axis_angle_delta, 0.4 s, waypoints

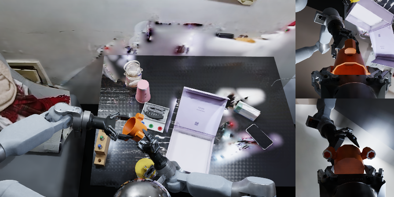R 376 36 337, 56 57 60, -22 -60 77, 79. L 380 52 352, -5 -98 -21, 92 3 -38, 101. Camera -31 -5 1344, 49 0 -87, 3 -100 1

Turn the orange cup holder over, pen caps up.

right position: 0.0 0.0 0.0; rotation: 0.95 -0.13 0.30 0.1; gripper: 3.8
left position: 0.0 -0.1 0.0; rotation: -0.31 0.63 0.72 0.2; gripper: 4.3
